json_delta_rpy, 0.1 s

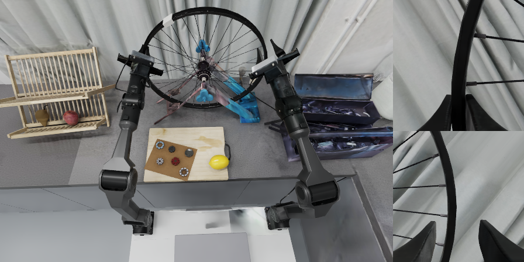R 460 -200 451, 96 18 22, 0 -77 63, 41. L 529 227 408, 98 -12 19, -1 -87 -49, 10. Camera -125 47 904, 51 0 -86, -3 -100 -2

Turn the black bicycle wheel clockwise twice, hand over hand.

{"right": {"position": {"x": 2.1, "y": 3.1, "z": 6.3}, "rotation": {"roll": -1.5, "pitch": -0.2, "yaw": 0.0}}, "left": {"position": {"x": 0.2, "y": -8.2, "z": 11.5}, "rotation": {"roll": 3.3, "pitch": -0.1, "yaw": -0.4}, "grip": 0.00}}
